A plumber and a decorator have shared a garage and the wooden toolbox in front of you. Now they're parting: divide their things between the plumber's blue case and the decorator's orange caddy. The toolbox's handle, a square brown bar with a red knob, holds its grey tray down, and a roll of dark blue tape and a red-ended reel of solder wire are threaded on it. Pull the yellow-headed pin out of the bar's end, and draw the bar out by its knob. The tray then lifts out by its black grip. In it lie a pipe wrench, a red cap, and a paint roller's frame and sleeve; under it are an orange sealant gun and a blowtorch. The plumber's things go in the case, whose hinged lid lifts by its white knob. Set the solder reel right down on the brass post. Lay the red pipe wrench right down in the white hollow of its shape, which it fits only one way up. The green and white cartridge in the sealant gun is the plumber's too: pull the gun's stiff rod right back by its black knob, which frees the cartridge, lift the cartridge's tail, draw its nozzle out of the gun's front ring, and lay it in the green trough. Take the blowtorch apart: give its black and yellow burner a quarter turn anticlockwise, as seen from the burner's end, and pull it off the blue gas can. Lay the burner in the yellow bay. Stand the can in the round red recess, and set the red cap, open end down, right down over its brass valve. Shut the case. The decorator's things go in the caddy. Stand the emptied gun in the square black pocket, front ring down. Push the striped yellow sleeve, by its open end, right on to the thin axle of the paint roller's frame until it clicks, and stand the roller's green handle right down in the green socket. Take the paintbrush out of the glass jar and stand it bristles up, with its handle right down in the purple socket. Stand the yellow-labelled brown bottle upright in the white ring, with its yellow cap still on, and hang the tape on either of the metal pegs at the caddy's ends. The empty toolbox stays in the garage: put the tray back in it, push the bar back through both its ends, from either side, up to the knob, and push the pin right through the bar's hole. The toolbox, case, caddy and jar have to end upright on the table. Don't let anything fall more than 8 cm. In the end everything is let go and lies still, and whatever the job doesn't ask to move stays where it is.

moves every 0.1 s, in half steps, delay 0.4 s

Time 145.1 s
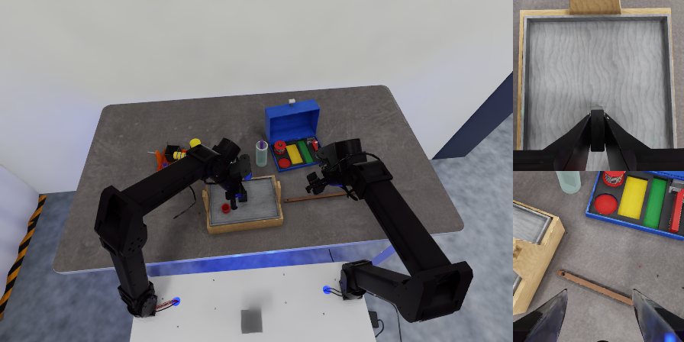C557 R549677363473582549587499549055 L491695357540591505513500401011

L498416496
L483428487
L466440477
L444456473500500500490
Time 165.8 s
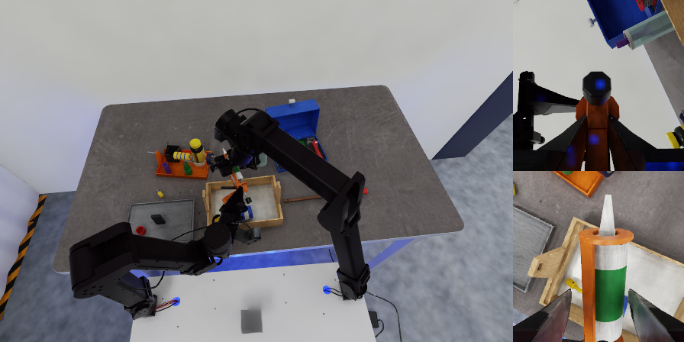C557 R484668363470594517585518549048 L489674351525501597460591509017

R514506497477522512500 L504506502481518464490
R512504497479522510500 L504504502481516462490
R514502499479524508500 L504502504481516462490
R514500501479524508500 L504500504481514462490
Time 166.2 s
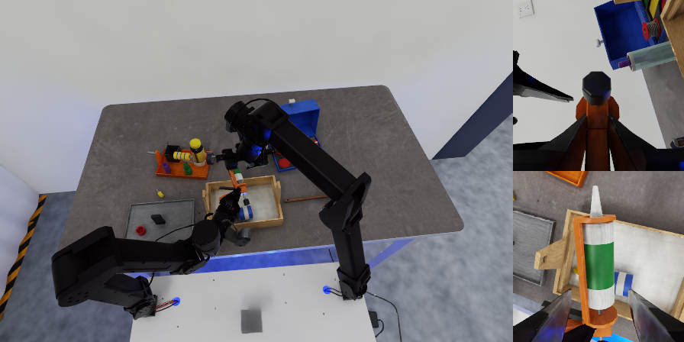C557 R490666362468594508591528532048 L489674351539503592478597506017

R514498501479524506500 L503498506481514460490
R516496499482524504500 L505498506479514460490
R514494497484526503500 L505498508479514462490
R512494497484526503500 L505498508479514462490
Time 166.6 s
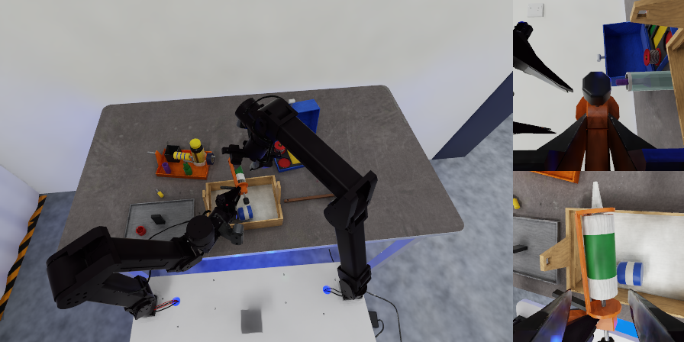C557 R492666362462593501592537514048 L489675351549503587500600496017

R511496493484526501500 L505496510479512462490
R511500491486528499500 L507494511479512460490
R509498485488528499500 L507494511479512460490
R507496485490528499500 L507494513479512460490
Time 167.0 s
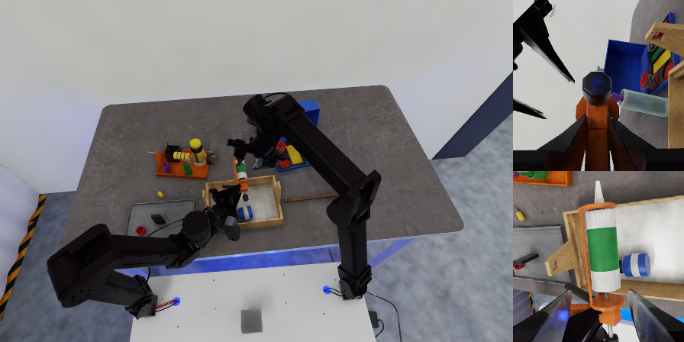C557 R494665363458591498591541496048 L490674353556501583522596484017

R504496480490528499500 L507492515479512460490
R504496480492530499500 L507492515477512462490
R504494480494530498495 L507492515477510462490
R503490484496530498495 L507494515475510462490
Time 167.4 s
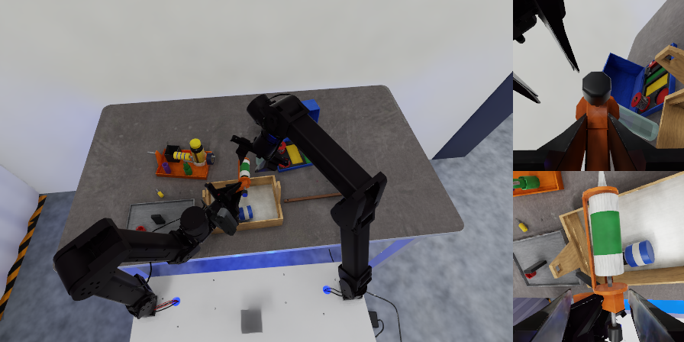C557 R496663361457590498588541477048 L491674355561498579542586470017

R503488486496528498495 L507494517475508464490
R503488488496524498500 L505494516476508470490
R503492490496520498500 L503496512482506476490
R502494494498516496500 L503502510483504483490
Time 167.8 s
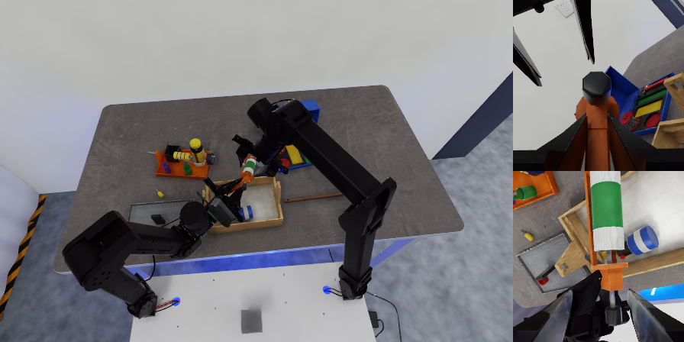C557 R496661357457590502582540460046 L493672358565493576558569456017

R502492494500514498500 L503502510485502485490
R502488494500514498500 L503500512485502485490
R502486496500514498500 L503504514483502485490
R504494498498510498500 L501506510487502489490
